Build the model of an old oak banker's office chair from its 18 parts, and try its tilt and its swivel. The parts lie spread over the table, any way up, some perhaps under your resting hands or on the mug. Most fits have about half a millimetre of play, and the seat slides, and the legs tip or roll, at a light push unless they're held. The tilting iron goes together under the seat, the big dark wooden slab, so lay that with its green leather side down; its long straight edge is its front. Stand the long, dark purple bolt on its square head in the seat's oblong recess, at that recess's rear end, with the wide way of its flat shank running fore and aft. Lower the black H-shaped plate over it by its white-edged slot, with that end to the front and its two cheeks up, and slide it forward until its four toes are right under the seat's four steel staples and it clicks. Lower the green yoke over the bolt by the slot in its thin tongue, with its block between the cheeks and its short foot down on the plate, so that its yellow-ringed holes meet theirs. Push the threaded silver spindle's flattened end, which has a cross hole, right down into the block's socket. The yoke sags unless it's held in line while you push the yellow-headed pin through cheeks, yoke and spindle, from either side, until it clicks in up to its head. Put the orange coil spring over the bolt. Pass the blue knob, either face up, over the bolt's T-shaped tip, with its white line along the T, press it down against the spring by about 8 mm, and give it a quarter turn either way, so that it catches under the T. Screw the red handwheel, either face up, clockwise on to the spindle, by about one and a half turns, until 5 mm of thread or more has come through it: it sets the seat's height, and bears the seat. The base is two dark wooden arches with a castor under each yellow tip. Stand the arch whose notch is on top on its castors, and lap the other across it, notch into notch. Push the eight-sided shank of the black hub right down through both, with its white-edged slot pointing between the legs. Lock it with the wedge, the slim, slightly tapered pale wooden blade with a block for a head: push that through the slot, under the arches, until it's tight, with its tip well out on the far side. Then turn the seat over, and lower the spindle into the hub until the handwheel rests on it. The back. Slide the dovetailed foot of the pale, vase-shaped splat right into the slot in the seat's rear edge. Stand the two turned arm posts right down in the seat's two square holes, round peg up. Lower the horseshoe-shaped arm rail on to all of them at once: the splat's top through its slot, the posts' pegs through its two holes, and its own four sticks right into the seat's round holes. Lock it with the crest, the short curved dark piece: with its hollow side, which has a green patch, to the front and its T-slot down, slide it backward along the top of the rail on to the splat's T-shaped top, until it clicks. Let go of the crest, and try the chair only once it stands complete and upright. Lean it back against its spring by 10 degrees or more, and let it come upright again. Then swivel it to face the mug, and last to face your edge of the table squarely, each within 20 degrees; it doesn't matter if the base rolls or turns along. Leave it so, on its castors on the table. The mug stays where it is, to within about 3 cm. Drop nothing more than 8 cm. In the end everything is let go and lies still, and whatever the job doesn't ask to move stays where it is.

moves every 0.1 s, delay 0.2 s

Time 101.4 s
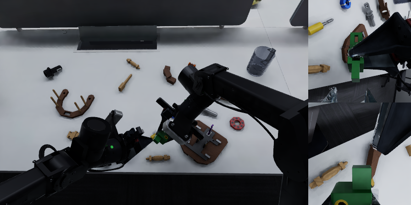C557 R500650317435567464427459554035 L492642310569559543558420516028

L500500504
L500500504
L500500503
L500500503
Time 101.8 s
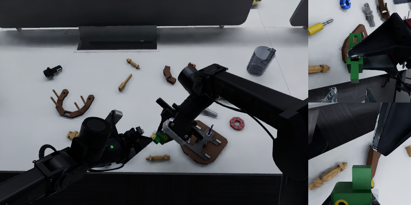C557 R499650317435566463427459555035 L492642310569558543558420516028

L500500504
L500500504
L500500503
L500500503
L507503505499498500500
L512506507
L511505507
L509502508
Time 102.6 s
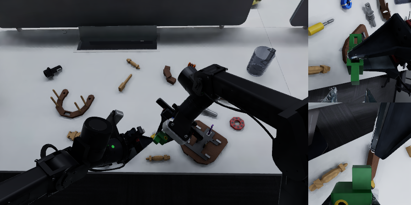C557 R499650316435566463427459556035 L493643310568559542558421517028

L508502509
L507503509
L505501507
L506500507
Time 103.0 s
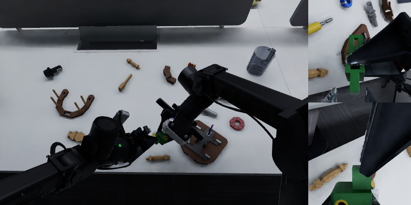C557 R499650316435566463427459556035 L496645312568560542558421518028

L507501507
L507502507
L505501507
L503499506
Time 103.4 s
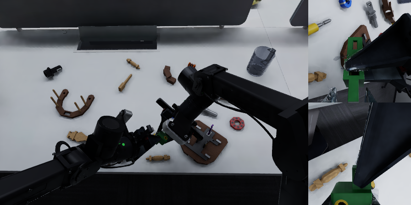C557 R499650316434566463427459556035 L497647313568560542558421518028

L502498505
L501498504
L501498504
L501499504
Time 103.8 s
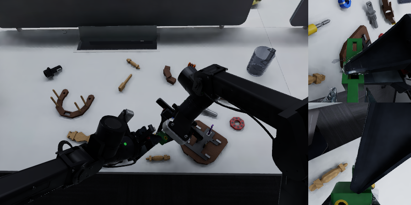C557 R499650316434566463427459556035 L498647313568559542558421518028

L501499504
L501498504
L501499504
L501499504
L501499504
L501499504
L501499504
L500498503
L500499502
hold
L500500501500499500471
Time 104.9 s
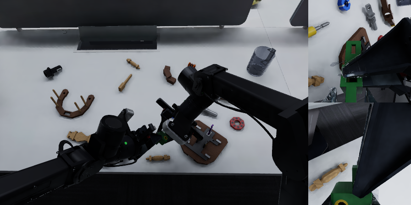C557 R499650316434566463427459556035 L498647314568559544558420518028

L500500500500499500471
L500500500500500500479
L500500500500500499479
L500500500500500500479
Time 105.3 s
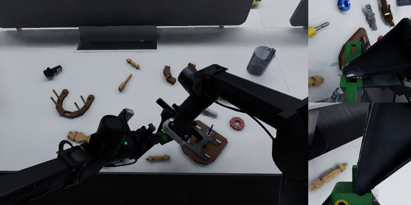C557 R499650316434566463427459556035 L498647314568559544558420518022

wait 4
L500500501500500500514
L500500501500500500507
L500500500500500499505
hold
hold
hold
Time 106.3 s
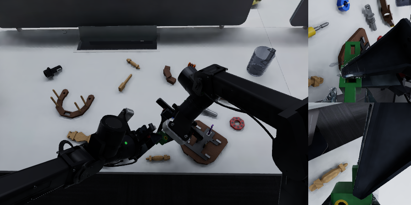C557 R499650316434566463428459556035 L499647314568559544557420518029

L500502498
L495497496
L490492494
L486490491
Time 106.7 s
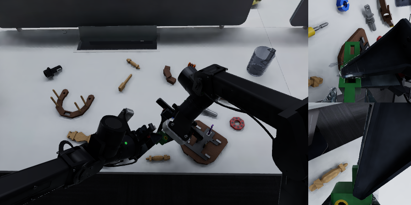C557 R499650316434566463428459556035 L498646314568558544557420518028

L485491490
L486494490
L488495492
L492499495
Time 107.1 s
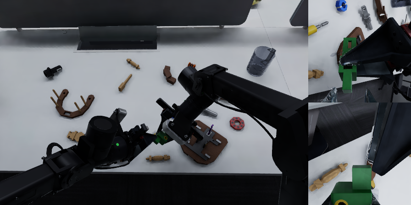C557 R499650316434566463428459556035 L494642312569557545556419518028

L496502497
L499503498
L499502498
L499502498
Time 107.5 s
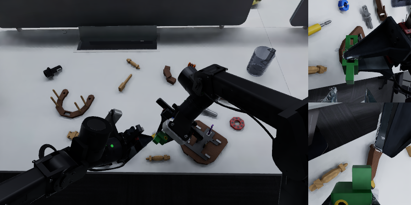C557 R499650316434566463428459556035 L492640310569558544556419518028

L499502498
L499502498
L500501499
L500502499
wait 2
R501500511502500501490 L503501510502501502500
R502501523503501502490 L506502520504502504500
R507502543509503506490 L511498541514503508500
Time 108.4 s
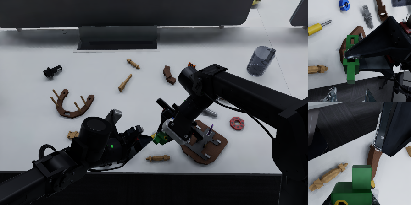C557 R499650317434566463428459555035 L492641310568558544557420518028

R511503555513504511490 L515494556522505511500
R516503563519504513490 L516495564526505514500
R518502563521504514490 L516496565526505515500
R517501553518503511490 L517500553517504510500
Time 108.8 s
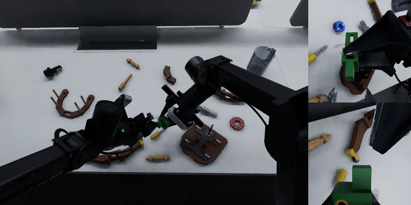C557 R502652333427563473434447553035 L496642326564559549566425503028

R516500544514502508490 L517504543510502505500
R512500529509501504490 L514506528504501501500
R508499520506500503490 L512505519
R503498510503499502490 L507500510
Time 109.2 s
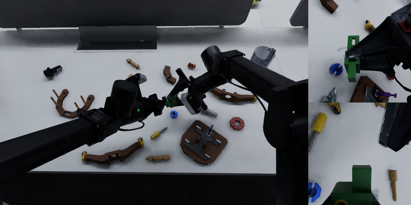C557 R509654353419558489444430544035 L502645344559557556575435488028

R500498503 L503497505
R499498499 L501496502
R499498500 L501496502
R499498500 L501496502
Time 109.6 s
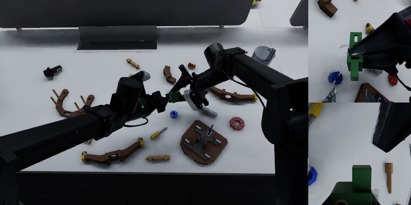C557 R511654357418557491445428542035 L504646347559557557575435487028

R499498500 L501496502
R499498500 L501496502
R499498500 L501496502
R499498500 L501497501
R499498500 L501498501
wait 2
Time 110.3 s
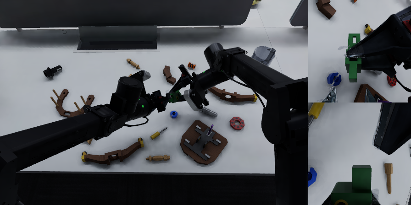C557 R511654356418556491445427542035 L504646347560556557574435487028

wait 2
L505504504
L509508508
L508508507
L507506506
L507505506
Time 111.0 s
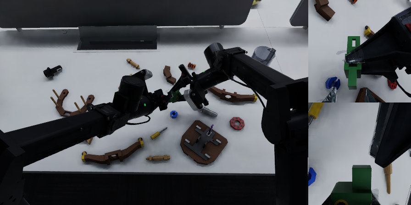C557 R510653356418556491445427541035 L506647350560556557574435487028

L506505506
L503505504
L503504504
L504504504
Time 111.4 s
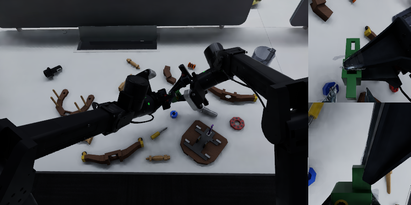C557 R510653356418556491445427541035 L508649352560556557574434486028

L504505505
L504504504
L502502502
hold
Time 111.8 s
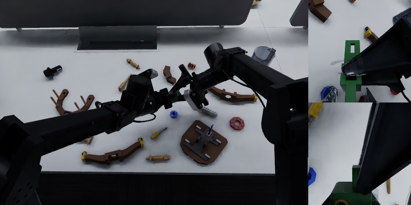C557 R510653356418556491445427541035 L510651353560556557574435486028

hold
hold
L499500501500498500471
L499500501500499500471
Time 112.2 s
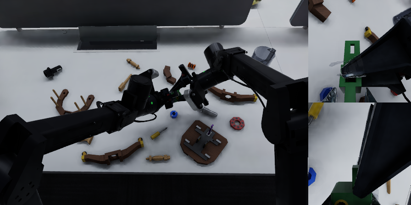C557 R510653356418556491445427541035 L510651353560556557574434486028

L500500500500499500479
L500500500500499500479
L500500500500500500479
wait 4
L500500501500499500514
L500500500500499500507
L500500500500500500505
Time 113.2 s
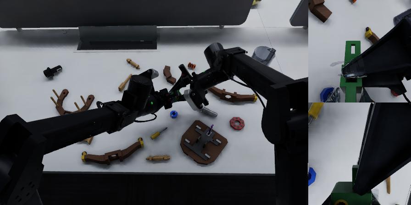C557 R510653357418556491445427542035 L510651353560556557574435487022

hold
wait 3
L495497496
L491493492
L488490488
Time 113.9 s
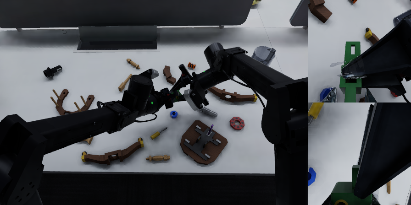C557 R510653357418556491445427542035 L510651353559556558574434487028

L487489487
L487492488
L489494489
L493497493
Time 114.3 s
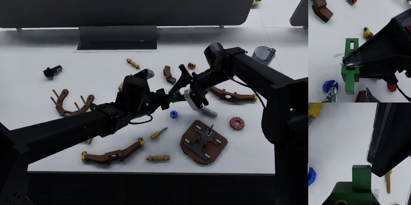C557 R510653357418556491445427542035 L506647350560555558574434487028

L497500495
L499502497
L499502497
L499502497
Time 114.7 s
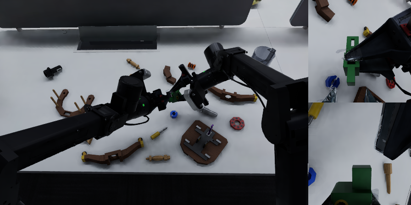C557 R510653357418556491445427542035 L504645348560555558574434487028

L499502497
L499502497
L499502497
L499502497
L499501498
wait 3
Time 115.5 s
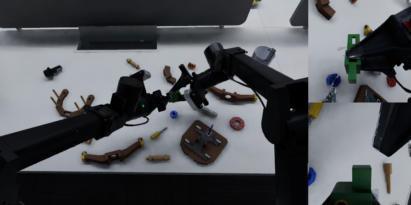C557 R510653357418556491445427542035 L504645348560556557574434487028

L491499495499499501500
L483498491498499502500
R490500495499500500490 L469495484495498503500
R481500490498500501490 L459494479492497505500
R463499480494499502490 L450493473487496506500
R451498474491498504490 L445493470484496507500
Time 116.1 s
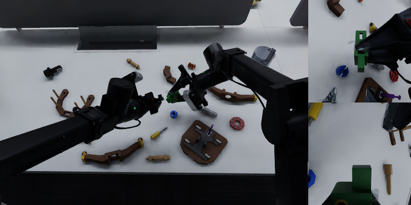C557 R509654355418556490445428542035 L496643343557559556576436491028

R441497468486496506490 L444495467482496506500
R437495465483495507490 L445496467481495504500
R439496466481495506490 L452496470484496502500
R443499468481495504490 L458497474486497501500
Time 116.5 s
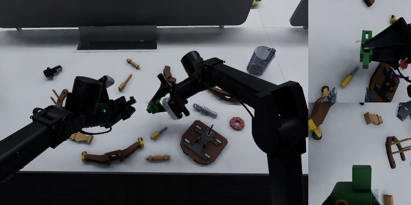C557 R490653344417551480446431548035 L475639332550572548580440507028

R453499474485496503490 L468502480491499500500
R461499479489497502490 L475506484495500500500
R472499487493499502490 L489511492
R480500491496499501490 L499513498
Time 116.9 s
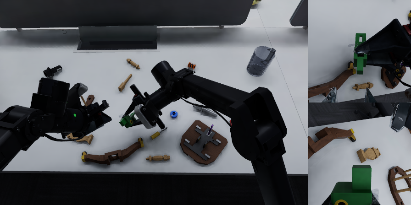C557 R470652331417543465444439557035 L460638324547578540579442519028

R490500496 L503509501
R496501499 L502504502
L502501501
L502502500
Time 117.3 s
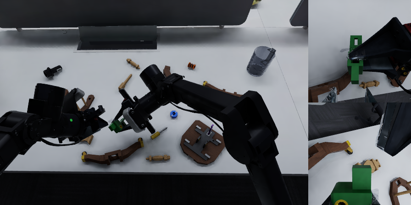C557 R464652328417541462444441559035 L458641323547579539579443520028

L502502500
L501502500
hold
L501502500
L502501500
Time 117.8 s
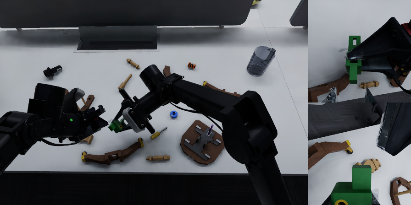C557 R464652328417541462444442559035 L458641323547579539579443520028

L502501500
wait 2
L506507502
L509511504
L508511504
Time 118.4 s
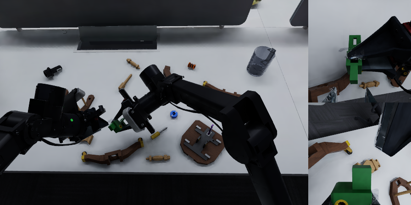C557 R464652328417540462444442559035 L459641323548579539580443519028

L505509505
L503508505
L503508505
L502506504
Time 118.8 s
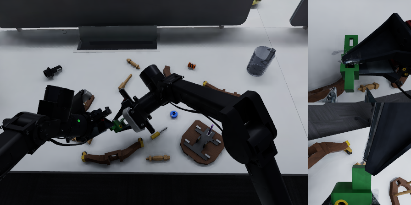C557 R464652328417540462444442559035 L462645324549579538579442518028

L502506504
L501507504
L502508504
L501506503
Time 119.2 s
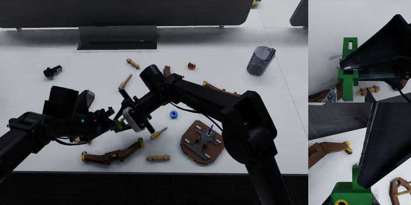C557 R464652328417540462444442559035 L464647325549579538579442518028

L500504502
L499502502
L499502501
L498502501
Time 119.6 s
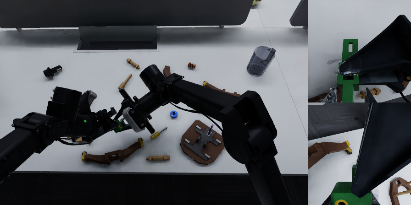C557 R464652328417540462444442559035 L464648326549579538579442518028

L498501501
L498501501
L498501501
L498501501
L498501501
L498501501
L499501501
hold
L499501500500499501471
L499501500500499500471
L500500501501500500484
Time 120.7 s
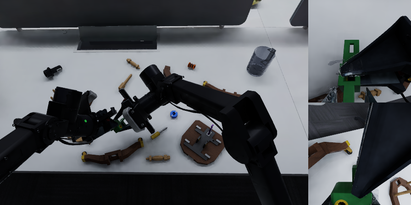C557 R464652328417540462444442559035 L464649326548579539580443519022

L500500501501500500491
L500499500501500500491
L500499501501500500491
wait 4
R500500499500500500518
R500500499500500500518
R500500499500500500516
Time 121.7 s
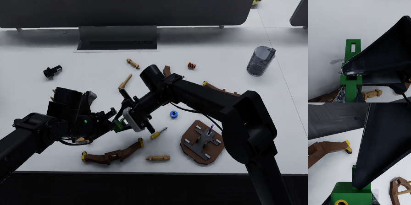C557 R464652328417540462444442559035 L464649326547579539580443520010

hold
hold
hold
hold
